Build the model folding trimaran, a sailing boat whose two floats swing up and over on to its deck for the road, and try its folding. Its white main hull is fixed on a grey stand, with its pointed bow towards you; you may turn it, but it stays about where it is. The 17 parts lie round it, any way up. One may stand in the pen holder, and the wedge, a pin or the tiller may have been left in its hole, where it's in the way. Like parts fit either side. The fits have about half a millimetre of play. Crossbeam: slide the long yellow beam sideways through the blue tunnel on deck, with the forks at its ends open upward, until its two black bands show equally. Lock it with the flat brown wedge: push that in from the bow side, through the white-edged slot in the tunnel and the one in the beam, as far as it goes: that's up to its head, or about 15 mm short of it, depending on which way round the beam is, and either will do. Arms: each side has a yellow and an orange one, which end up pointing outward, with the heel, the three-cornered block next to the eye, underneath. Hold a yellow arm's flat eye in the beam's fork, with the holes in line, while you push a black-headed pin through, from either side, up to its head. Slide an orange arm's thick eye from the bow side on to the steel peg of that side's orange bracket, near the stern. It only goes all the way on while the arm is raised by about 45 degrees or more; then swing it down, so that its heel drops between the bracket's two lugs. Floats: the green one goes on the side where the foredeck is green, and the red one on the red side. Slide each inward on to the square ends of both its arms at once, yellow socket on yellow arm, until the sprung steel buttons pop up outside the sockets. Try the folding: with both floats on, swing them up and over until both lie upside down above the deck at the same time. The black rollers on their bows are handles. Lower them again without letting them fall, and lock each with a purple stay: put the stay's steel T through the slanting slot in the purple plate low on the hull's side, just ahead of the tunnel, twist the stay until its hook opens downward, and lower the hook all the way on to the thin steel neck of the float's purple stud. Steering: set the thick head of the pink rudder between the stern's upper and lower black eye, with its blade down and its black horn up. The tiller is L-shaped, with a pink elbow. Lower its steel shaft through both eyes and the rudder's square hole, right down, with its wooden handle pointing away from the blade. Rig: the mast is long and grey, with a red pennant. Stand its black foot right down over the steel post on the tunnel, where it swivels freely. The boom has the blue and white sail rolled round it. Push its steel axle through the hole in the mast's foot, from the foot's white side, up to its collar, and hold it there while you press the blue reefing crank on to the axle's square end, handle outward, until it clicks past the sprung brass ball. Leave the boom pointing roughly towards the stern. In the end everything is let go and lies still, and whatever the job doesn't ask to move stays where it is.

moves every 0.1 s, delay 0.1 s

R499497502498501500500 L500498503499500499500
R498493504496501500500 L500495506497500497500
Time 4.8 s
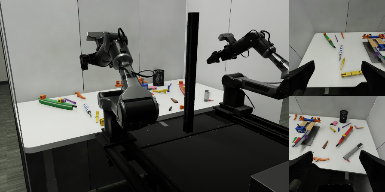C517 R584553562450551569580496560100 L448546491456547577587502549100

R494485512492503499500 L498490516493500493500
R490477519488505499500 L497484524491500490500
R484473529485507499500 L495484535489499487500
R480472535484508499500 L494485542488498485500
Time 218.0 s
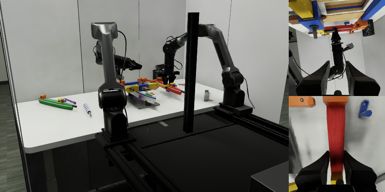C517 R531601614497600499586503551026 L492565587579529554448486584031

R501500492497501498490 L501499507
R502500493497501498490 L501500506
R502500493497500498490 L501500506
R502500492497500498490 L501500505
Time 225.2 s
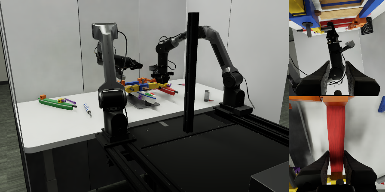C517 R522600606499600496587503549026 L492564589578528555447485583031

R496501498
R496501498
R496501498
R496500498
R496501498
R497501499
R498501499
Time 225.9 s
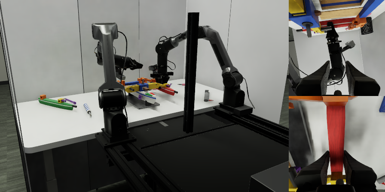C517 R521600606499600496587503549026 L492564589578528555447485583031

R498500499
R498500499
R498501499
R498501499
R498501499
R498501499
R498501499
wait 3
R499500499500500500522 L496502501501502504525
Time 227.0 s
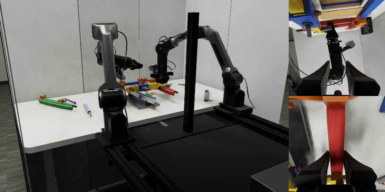C517 R521600606499600496587503550026 L492564589578528555447485583031

R499500499500500500522 L491505502503504508525
R500498498500500500518 L475512504506508518513
R504495499 L461519504508512527500
R507492499 L443526503508514536500
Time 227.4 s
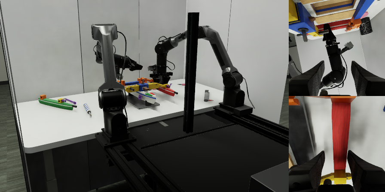C517 R520600605498600495586504551046 L486567591577536552455472585055

R508488498 L432530501508516541500
R508492498 L425532498505515542500
R508497499 L421532496503513541500
R508500499 L420532493500511538500
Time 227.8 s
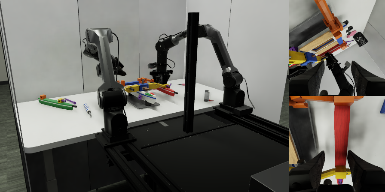C517 R520597605496600497586505551046 L462576593561564546486451586055

R508501500499501497500 L421530491498510536500
R508501500 L423529488496509533500
R508501500 L423527485495508531500
R507501501 L421526482494508530500
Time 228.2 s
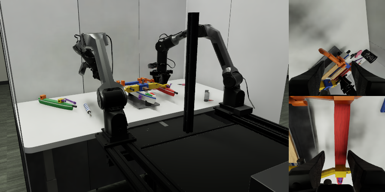C517 R520597604497600496586504551046 L436585591538583540513452587055

R507501501 L419526479492508530500
R507501501 L417525475491508530500
R507501501 L416523472489508530500
R507501501 L418519470488507528500
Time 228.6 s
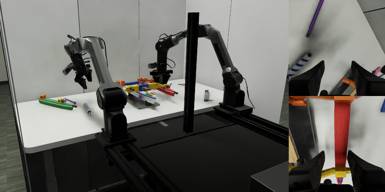C517 R520597604497600496586504551046 L407594584510595529536469588055

R506501501 L419516468488507527500
R505501501 L428511468488506524500
R504500501 L435507470488505522500
R503500501 L444507473489504518500
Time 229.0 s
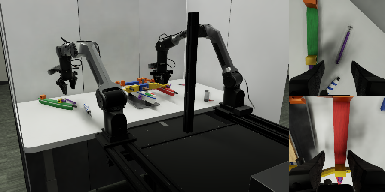C517 R520597604498600496586504550046 L388598576490598519546487588055

R503500501 L450509475490504516500
R503500501 L466512482493502511500
R503500502 L478513489496501507500
R503500502 L487507496499500504500
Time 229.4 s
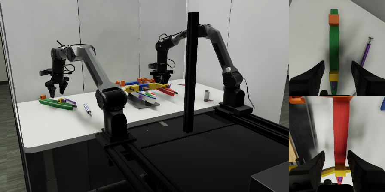C517 R520597604498600496586504550046 L377602571479597512550500586055

R503500501 L492504497
R502500501 L493501496
R502500502 L493499497
R502500502 L493499497
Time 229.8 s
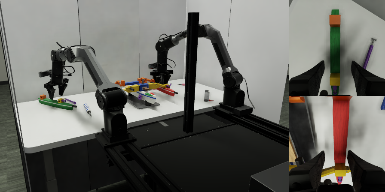C517 R521597604498600495586504550046 L376603571479597512550500586055

R502500502 L493500496
R502500502 L493499497
R502500502 L493499497
R502500502 L493499497
R502500502 L493499497
R502500502 L493498497
R502500501 L493498497
L493498497
L493498497
L493498496
L494498497
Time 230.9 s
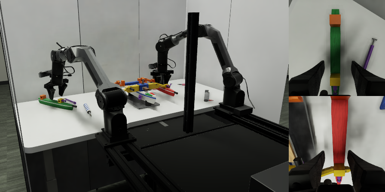C517 R521597604499600496586503550046 L376603571479597512551501586055

L496499498
L497499498
L498499498
L498499498
L498499498
L497498498
L497498498
L498498498
L498498498
L497499499
L497500499
L495508499
L493516499
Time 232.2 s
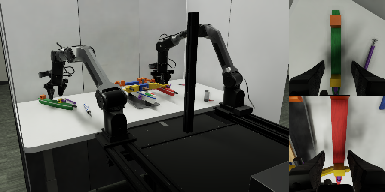C517 R521597604499600496586503550046 L376603571478597512551501586055

L493520499
L494521498
L495518499
L496514499
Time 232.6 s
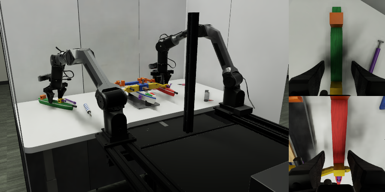C517 R521597604499600496586503550046 L374610571478597512550501586055

L497508499499500502460
L497503499500500502460
L497501498500500501460
L498501498500500501475
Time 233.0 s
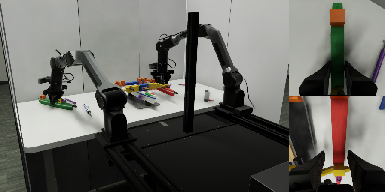C517 R521597604499600496586503550046 L374611571477597512551502586026

L498501498500500501475
L498501499500499501475
L498501498
L498501498
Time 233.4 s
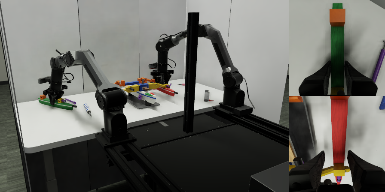C517 R521597604499600496586503550046 L374611571477597512551502586026

L498501498
L498501498
L498501498
L498501498
L498501499
L498501499
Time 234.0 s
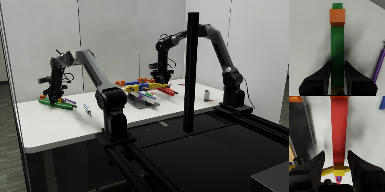C517 R521597604499600496586503550046 L374611570477597512550502587026

hold
R503496496499500499500 L499497499499501499490
R505493492498500499500 L499493498498501498490
R498485495499500501500 L510486501497504498490
R491479499501501504500 L521479504498506497490
R479472505503502508500 L541470508499510497490
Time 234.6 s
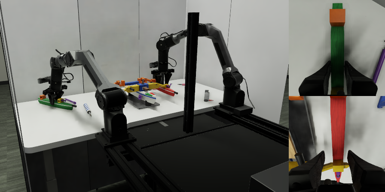C517 R521593604497600497587504550046 L376610570479597509553504585026

R469466510505502512500 L558461515501514498490
R460457514507503516500 L573458516502517499490
R455450514508503518500 L580459517504518500490
R451440514509503521500 L583469509505519500490
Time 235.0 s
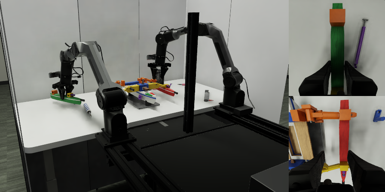C517 R512582609484599504587512548046 L395601572482598510565504576026

R449433513509503523500 L583479502505519500490
R450428507506505526500 L580492492505518500490
R451425502504506528500 L578500487505517499490
R452424492497510531500 L570504482505516499490
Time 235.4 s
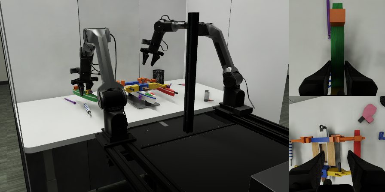C517 R497561614461591515585529544046 L421600569485598516579502561026

R452422486492512534500 L563504480505514499490
R455426478483514536500 L551499490505510500490
R458431473477515536500 L542495501505506500490
R464439471471515534500 L529492509505503500490
